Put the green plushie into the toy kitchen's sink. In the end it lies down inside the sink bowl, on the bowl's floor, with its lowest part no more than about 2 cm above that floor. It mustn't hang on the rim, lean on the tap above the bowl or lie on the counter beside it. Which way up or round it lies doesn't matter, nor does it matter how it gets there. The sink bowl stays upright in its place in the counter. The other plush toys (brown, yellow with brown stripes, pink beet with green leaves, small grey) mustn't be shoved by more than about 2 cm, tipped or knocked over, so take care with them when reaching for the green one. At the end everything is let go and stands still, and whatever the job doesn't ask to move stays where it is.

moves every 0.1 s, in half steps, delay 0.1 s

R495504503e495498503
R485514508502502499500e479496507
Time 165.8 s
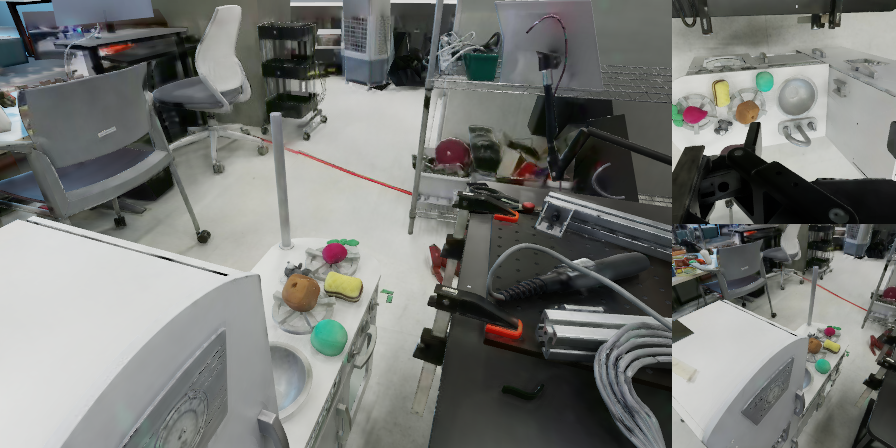C534 R536504382486596476464472411089e645416335

R466532519505502497500e456492517
R443554532508504494500e424488527
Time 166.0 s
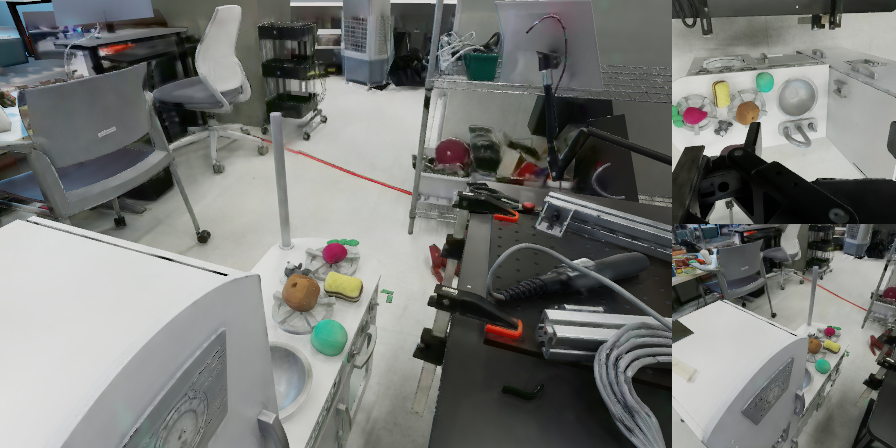C534 R536505383487596476464473411089e644416335

R420578540513506491500e392488536
R400602547516506488500e360492546
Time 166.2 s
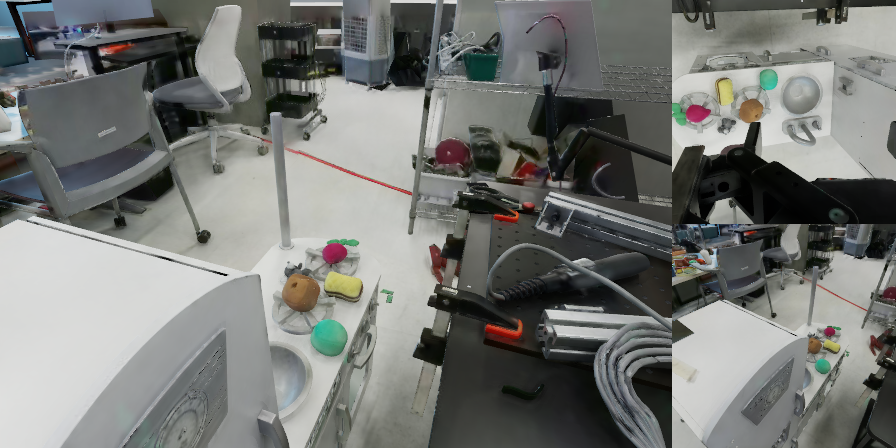C534 R533509384487597478463474411089e640415336

R384626551516506486500e333502555
R376652550519506485500e311516559
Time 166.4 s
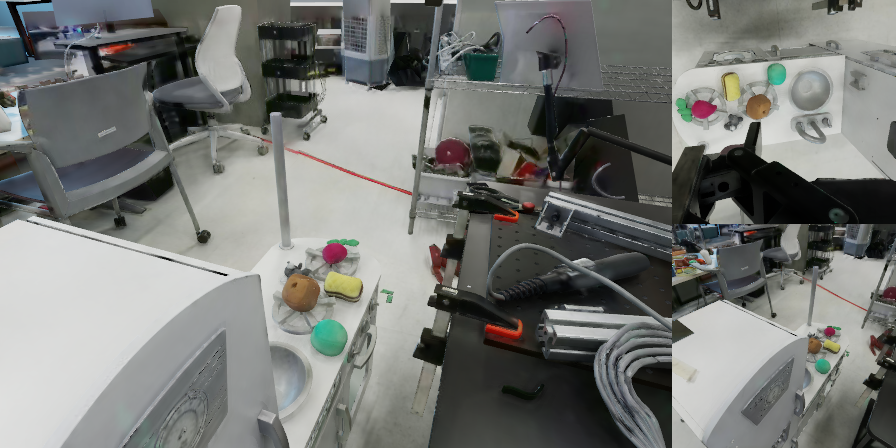C534 R527516387489597481461478410089e632415339

R372676549519504485500e296534561
R372700543520502487500e290556562
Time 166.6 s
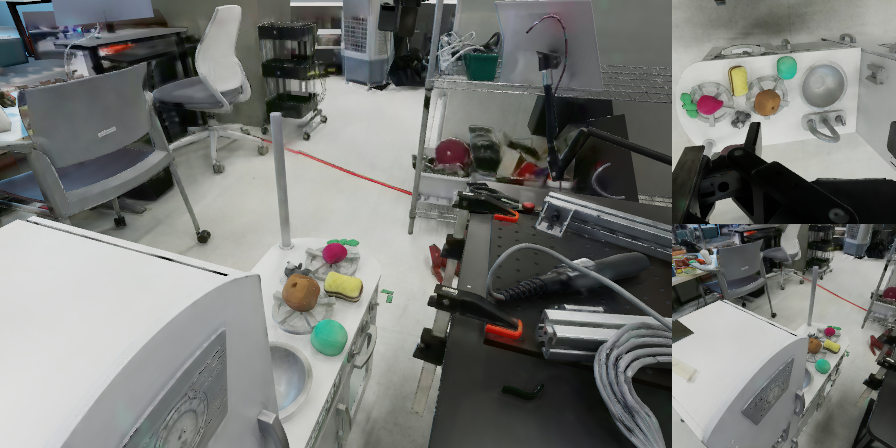C534 R519527389491598485460483410089e620415343

R380718535518502486500e288578561
R390734523518500488500e292600554
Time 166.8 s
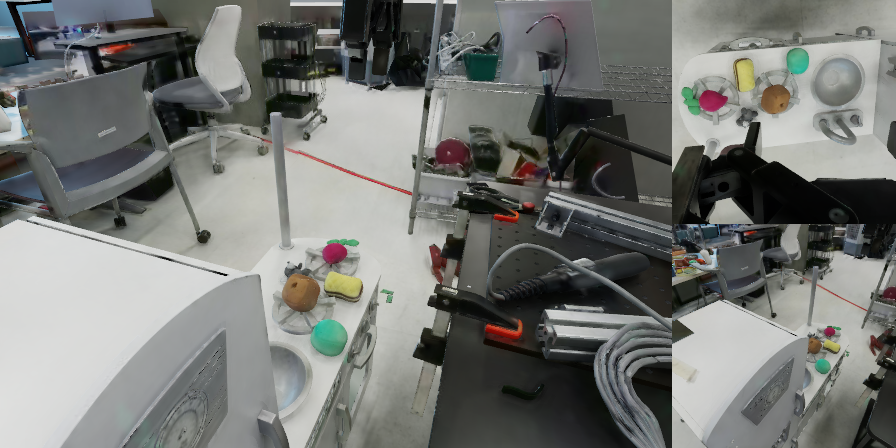C534 R511542391494599489459488410089e606419347

R401746506517498490500e302620548
R415752491514498494500e316638540
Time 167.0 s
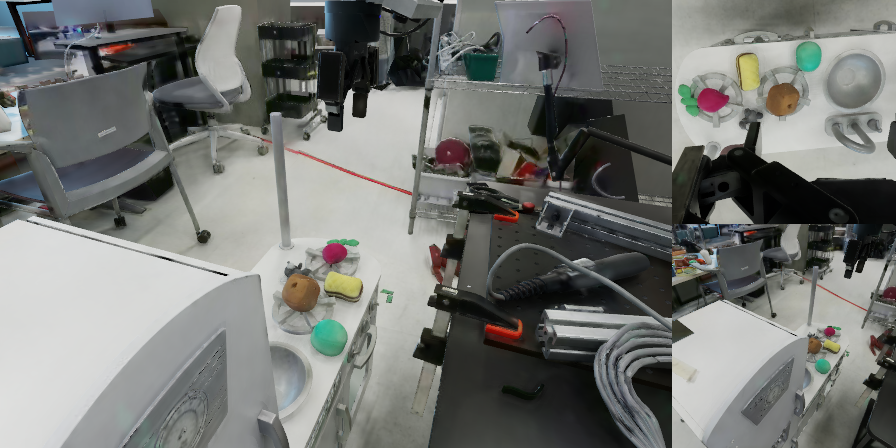C534 R503564392498600494459494409089e588427352

R433752479512498495500e333650532
R450744470509498496500e354656526
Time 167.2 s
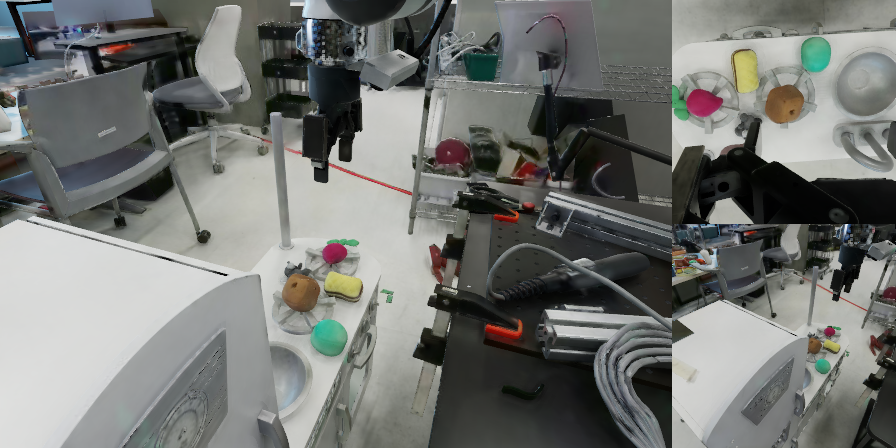C534 R499583389500600496460497408089e576437354

R464730465509498498500e376656519
R478710461506498500500e399650513
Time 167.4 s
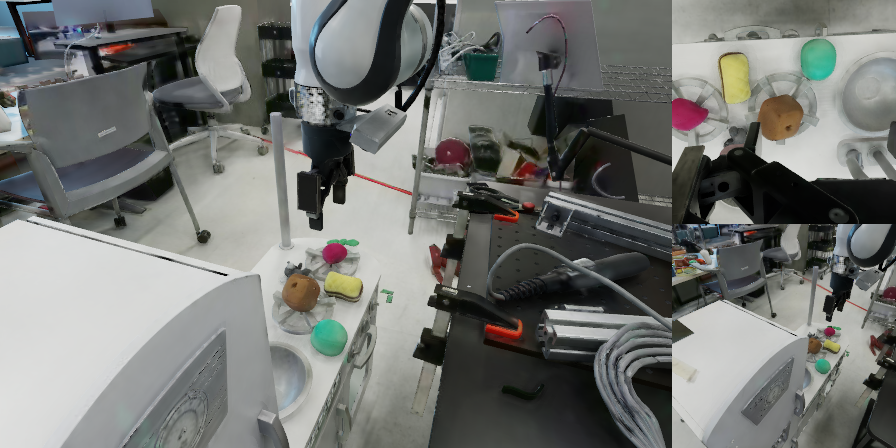C534 R498601385501600498461499408089e566447356

R488684461e421638509
R493652465e441618504
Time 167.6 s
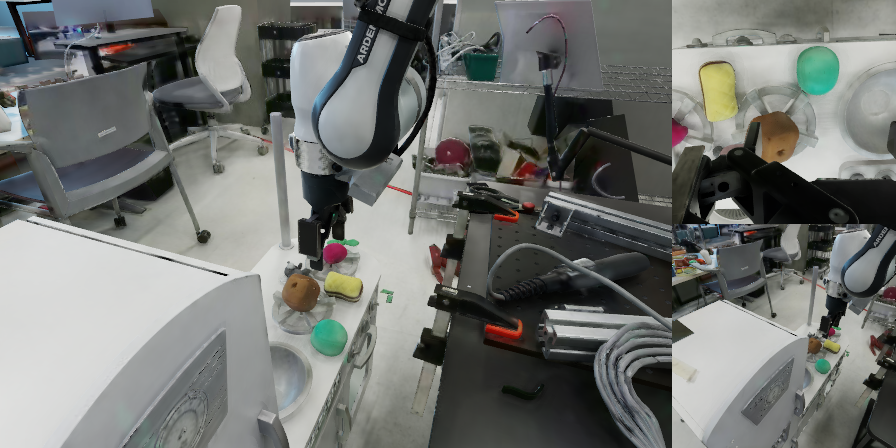C534 R499616381502600498462499408089e559457356

R493616473e458594503
R490576485e473564501
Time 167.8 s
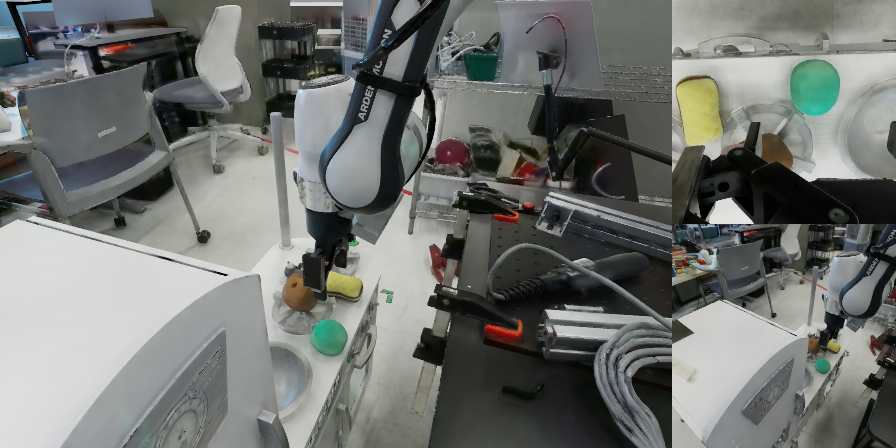C534 R500624379502600499462500408089e556464357

R485538496e485536500
R481512501
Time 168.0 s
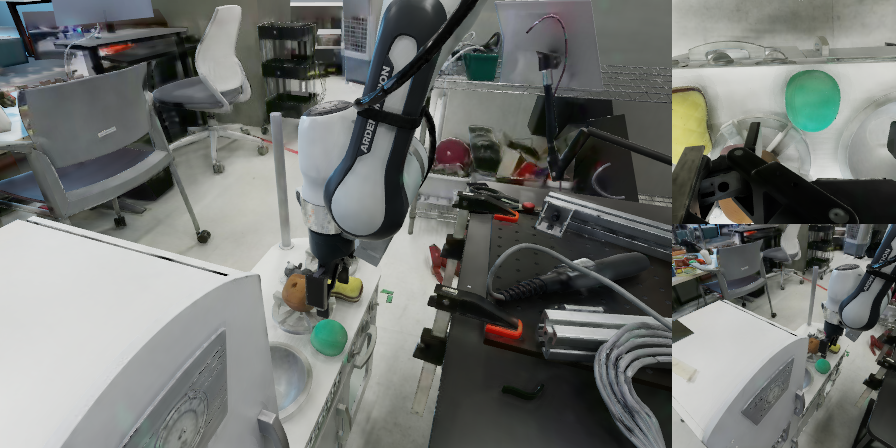C534 R500630377502600499462500408089e554469357

R482500503
R484496504
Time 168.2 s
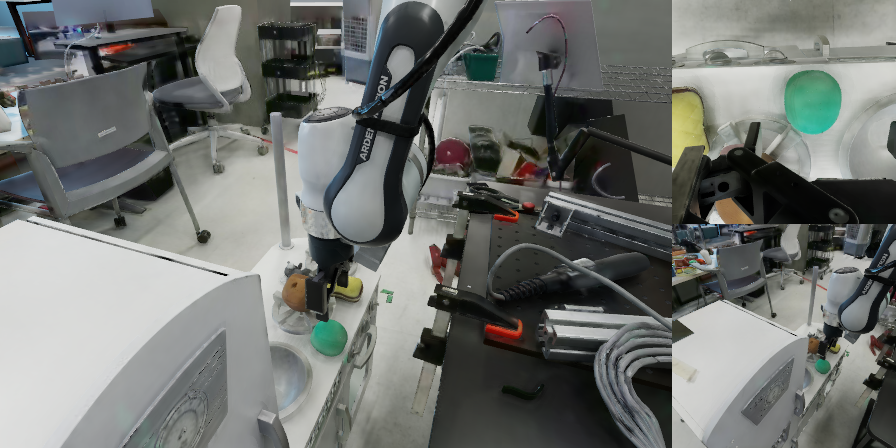C534 R500631378502600499462500408089e553470357

R489498501
R491498502
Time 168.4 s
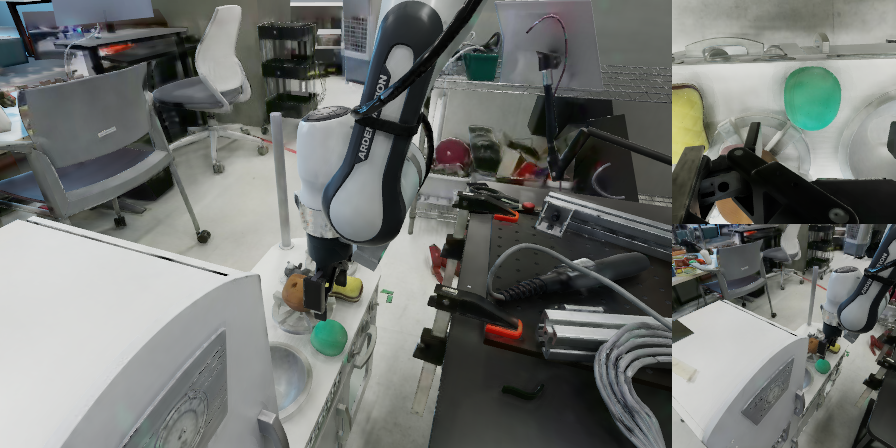C534 R499631378501600499462500408089e553470357

R494500500
R496500501
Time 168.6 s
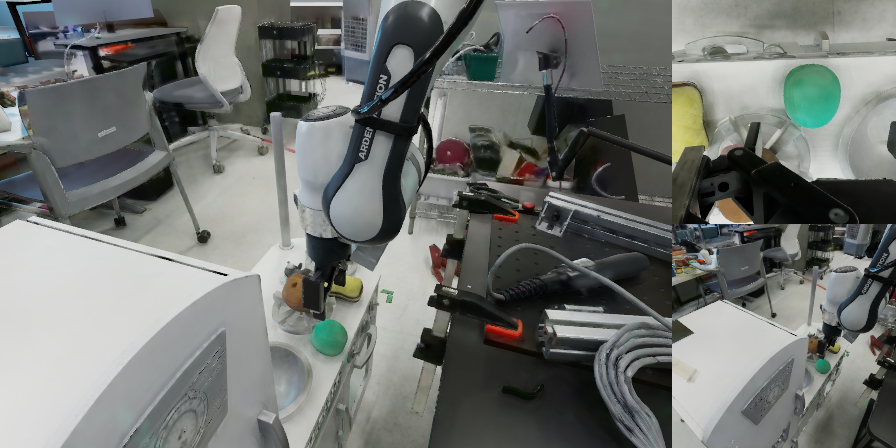C534 R499631378501600500461500408089e553470357

hold
hold
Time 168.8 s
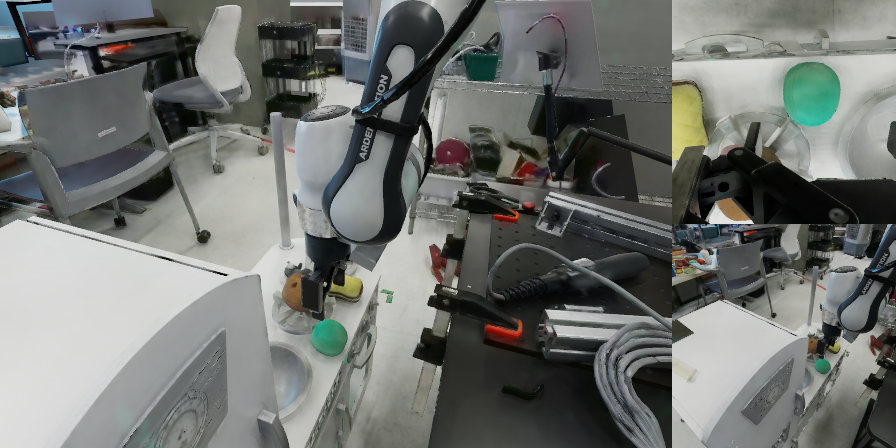C534 R498631378501600500461500408089e553470357

hold
hold
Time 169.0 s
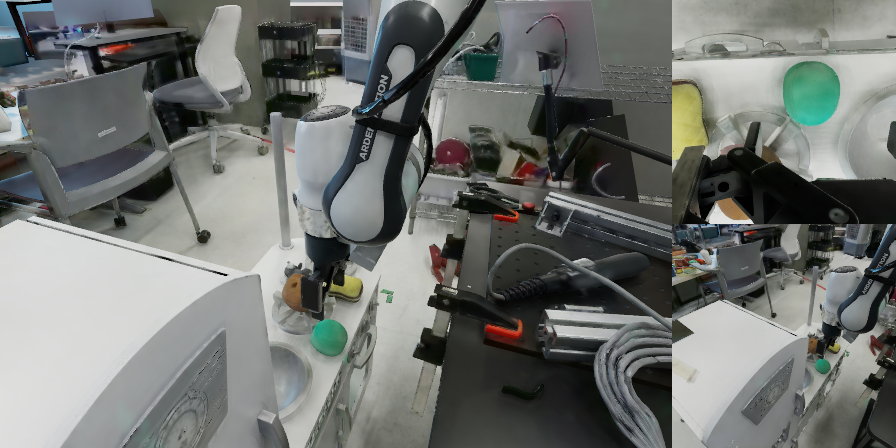C534 R498631378501600500461500408089e553470357

R498532499
R496562501499502502500
R496572501
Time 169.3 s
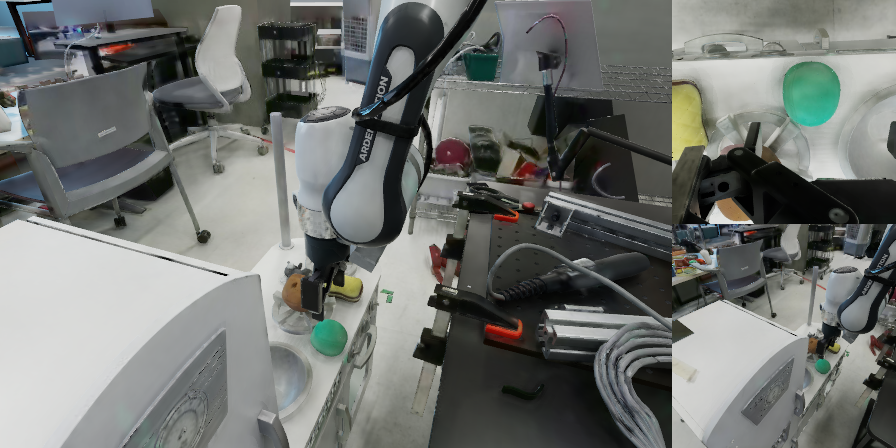C534 R498633378501600500461500408089e553472357

R494582500
R494578500
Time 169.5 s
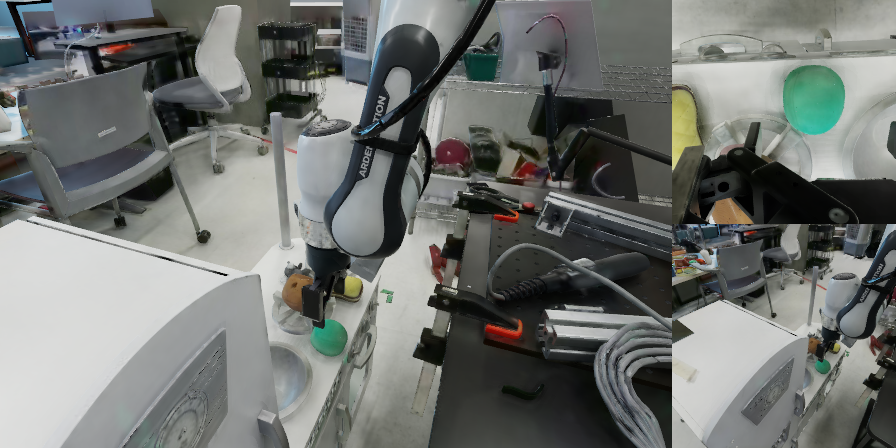C534 R499637378501600500461500408089e552476357

R489568501499504502500
R489558501
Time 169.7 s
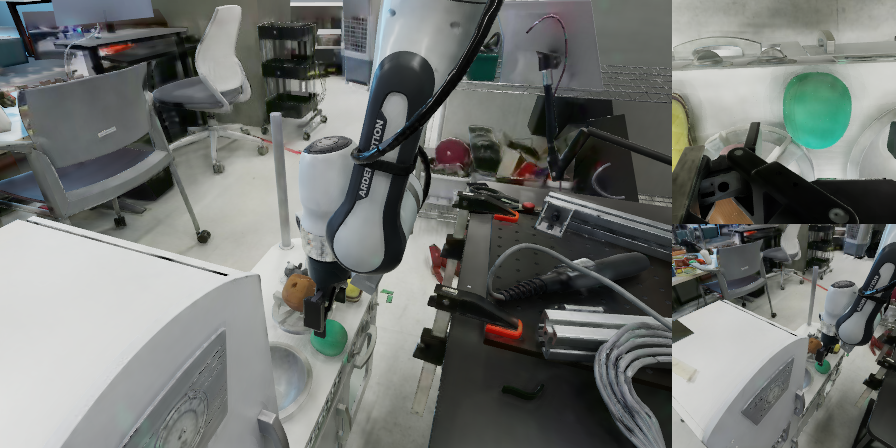C534 R499643377501600500461501408089e551481357

R489542501
R491534502
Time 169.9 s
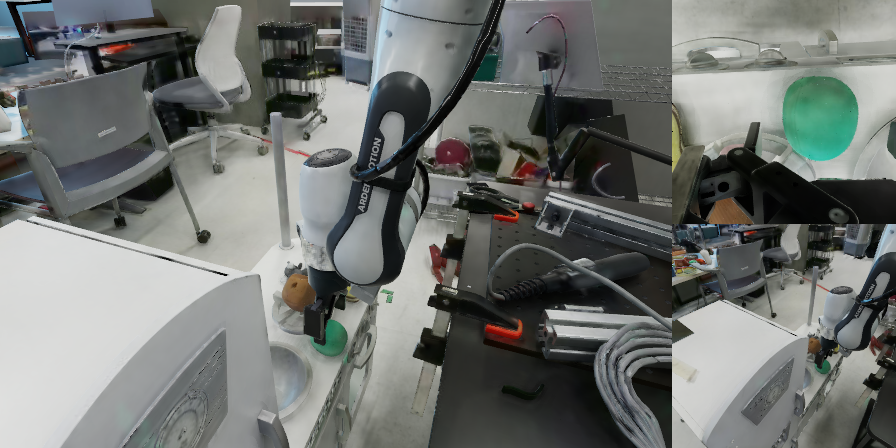C534 R499647377500600500460501408089e550485357

R491528502
R491524502
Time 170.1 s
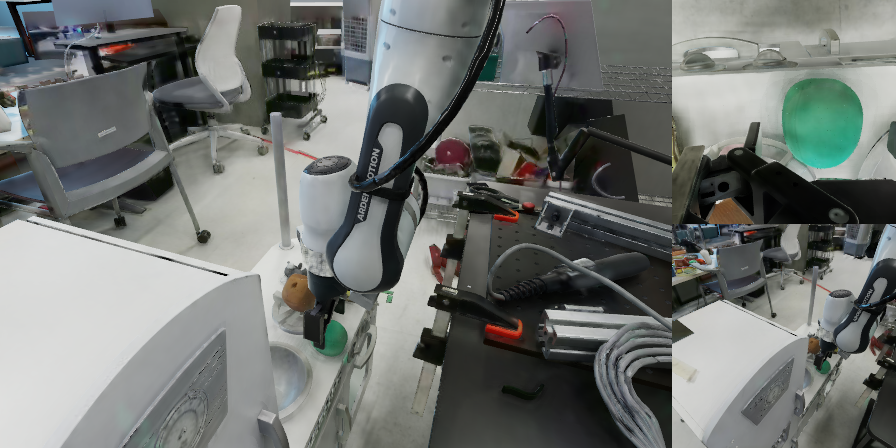C534 R498650377500600501460501408089e550487357

R494522500
R496522501
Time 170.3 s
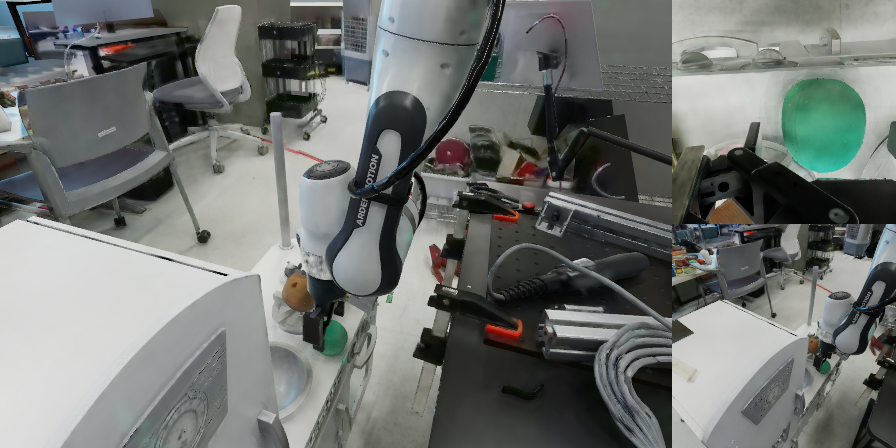C534 R498651378500600501460501408089e550489358

R496518501
R496516501
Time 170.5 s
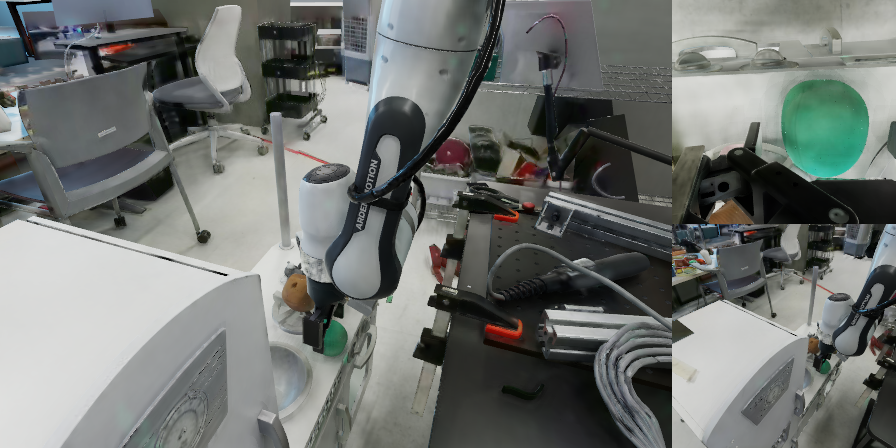C534 R498653378500600501460501408089e550490358

R496512501
R496510501499502502460
